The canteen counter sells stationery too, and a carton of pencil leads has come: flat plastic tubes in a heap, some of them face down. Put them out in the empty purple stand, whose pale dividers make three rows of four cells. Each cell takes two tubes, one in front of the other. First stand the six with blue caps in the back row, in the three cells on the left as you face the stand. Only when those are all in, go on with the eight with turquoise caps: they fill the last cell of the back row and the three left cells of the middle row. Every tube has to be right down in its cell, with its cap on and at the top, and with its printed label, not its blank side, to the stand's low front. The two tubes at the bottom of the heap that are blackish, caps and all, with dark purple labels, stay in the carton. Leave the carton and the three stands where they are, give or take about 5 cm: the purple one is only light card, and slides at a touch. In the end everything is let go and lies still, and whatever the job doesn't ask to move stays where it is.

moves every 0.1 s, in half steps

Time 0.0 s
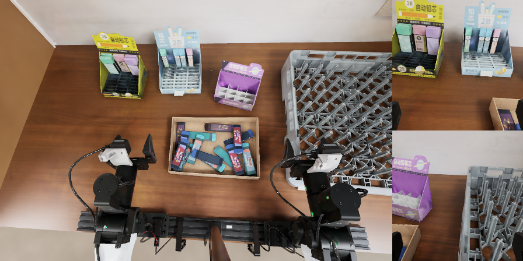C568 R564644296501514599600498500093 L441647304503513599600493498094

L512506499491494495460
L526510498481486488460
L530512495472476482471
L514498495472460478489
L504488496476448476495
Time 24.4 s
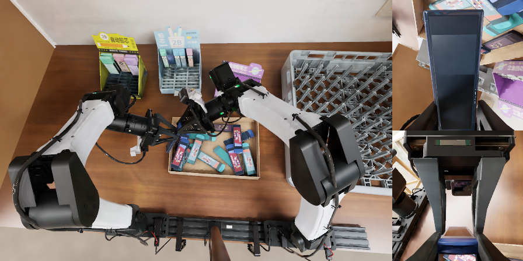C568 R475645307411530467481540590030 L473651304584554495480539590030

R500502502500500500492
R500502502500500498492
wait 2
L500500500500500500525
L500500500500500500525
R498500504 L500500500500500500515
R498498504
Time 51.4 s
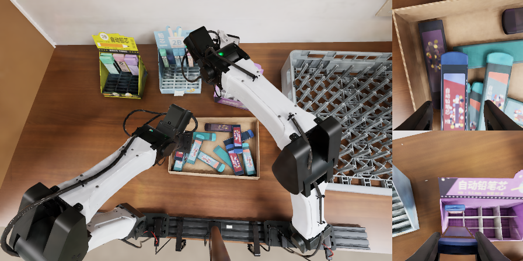C568 R512642356520576561595501467030 L474672309509592537598499478041

R501544530496492500490 L491548493496504504500
R497532516494494501490 L491538493498506502500
R497530510494494501490 L491530489496506504500
R497530510494494501490 L491524485496506504500
R497526512496496502490 L493522485496504504500
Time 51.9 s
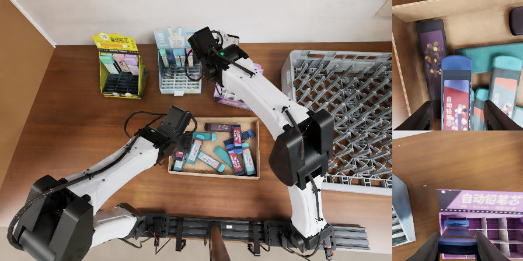C568 R513647361520576562595500469030 L474675310510592538598499478041

R499524508496496502490 L493520485496504504500
R497522508496496502490 L493520485496504504500
R497524506496496502490 L495520486496504504500
R497526506494496503490 L495516488
R498526504494496503490 L499510494
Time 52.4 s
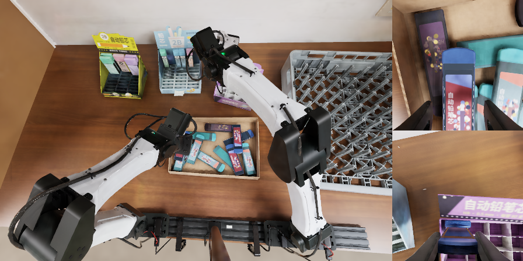C568 R513649364519576562595501470030 L473677308509593536597500477041

R498520500494496503490 L500504496
R496514498
R496512496
R496512496
R496512496
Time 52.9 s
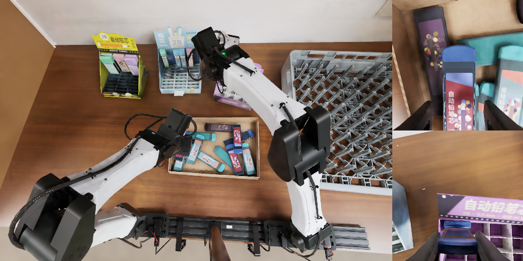C568 R513650365519577562595501470030 L473678308508593536597500477041

R496512496
R496510496
R496510496
R498508496
R498506496
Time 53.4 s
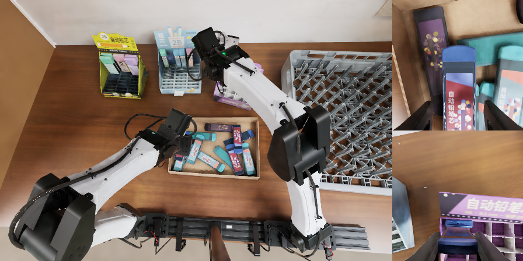C568 R513651365517577561596502471030 L473678308508593536597500477041

R500504496
R500504496
R500504496
R500504496
R500504496
R500504496
R500504496
R500504498
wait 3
R504498504
R507498507
R507498505
R505498506
R505498506
R505498506
R505498506
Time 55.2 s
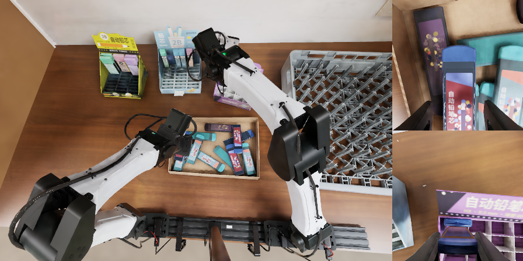C568 R513652364517578560596501471030 L473678308509593536597500477041

R503498506
R500496504
R498494504
R498492502
R498490504
R498492502
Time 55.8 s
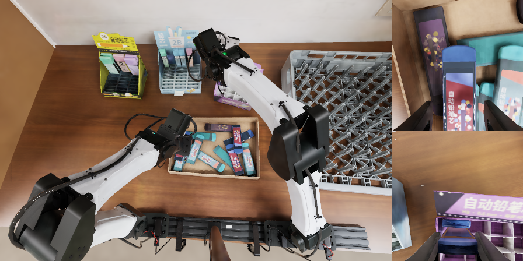C568 R513652365517578560596501471030 L473678308509593536597500477041

R498492502
R500494502
R500494502
R500494502
R500494502
R500494502
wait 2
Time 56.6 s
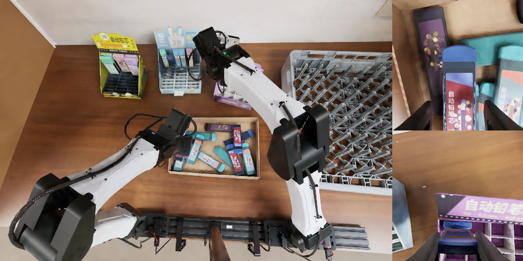C568 R513652365517578560596501471030 L473678308509593536597500477041

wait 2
R500504500 L502506500
R500512500 L502510500498500500500
R500514500 L500512500
R502522498496500496490 L500516498494500501500
R503530494494500497490 L500520498494502503500
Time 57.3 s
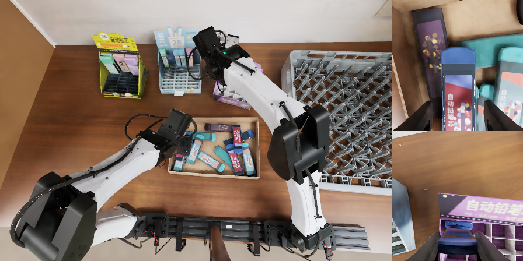C568 R513651366517577561596502471030 L473679308509593536597500477041

R504530496494500497490 L502518498494502503500
R503534494491500495490 L502518498494502503500
R503540494491500495490 L500520498494500503500
R501538494491500495490 L500518498
R502534498494500497490 L500512498
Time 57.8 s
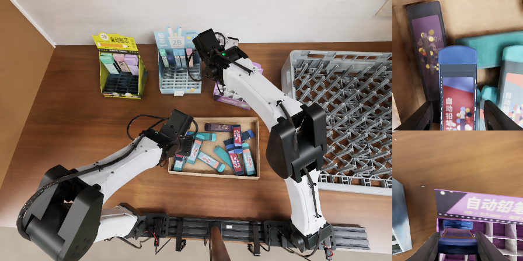C568 R513654366517578560596501471030 L473681308508594534597500477041

R500532502 L500508498
R500530502 L500508498
R500524502 L500508498
R500516502 L500508498
R500512502 L500504500
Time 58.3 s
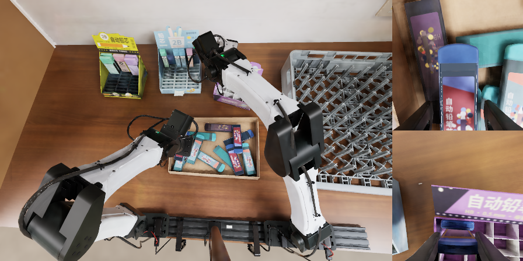C568 R513657366518579559596499471030 L473682308507594533597501477041

R500512502
R500512502
R500510500
R500506500
hold
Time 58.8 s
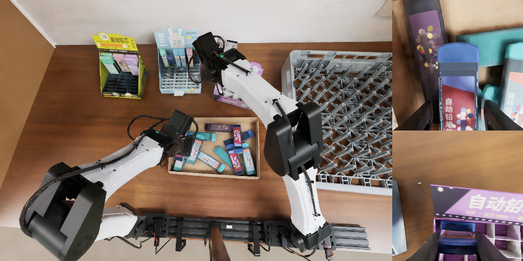C568 R513658366518579558596499471030 L473682308507594533597501476041

hold
R498502500500500500515 L502498502500500500482
R500502498500500500515 L502498502500500500482
R500502498500500500510 L500498502500500500492
L500498502500500500493
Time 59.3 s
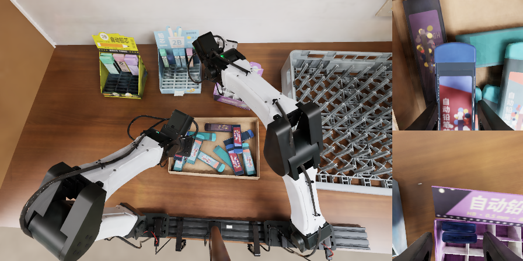C568 R513658366518579559596499471044 L473682308507594532597501476030

L502498502500500500493
L502498502500500500493
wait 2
R495486488 L503482506502500500490
R492470481502498500500 L505466510504500498490
R489454469504502502500 L511450511506500495490
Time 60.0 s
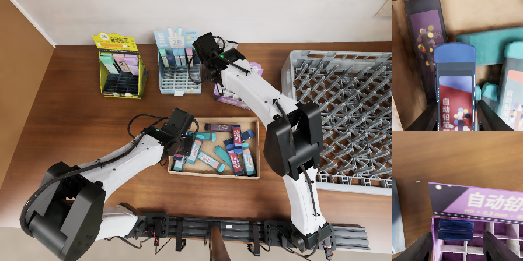C568 R513659365519580557596498471044 L473681308506595530597501476030

R488438457506506501500 L517440510508498495490
R485428441503504506517 L521430512512498495490
R480418436503502514517 L525426514516498497490
R490422439496502524508 L525440508522506500490
R499432442485504534500 L520456504530514503490
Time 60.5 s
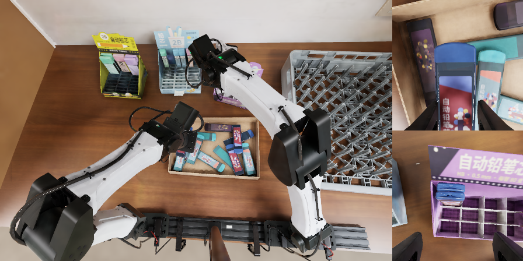C568 R512653355518584552596498471060 L478671308509593535596501474030

R503450442477504538500 L523462506537516505490
R501460444474504543500 L521466506539516507490
R503452445474504545500 L520472502537516509490
R501444442474504547500 L522474504537516509490
R495438442476504548500 L524474504537516511490
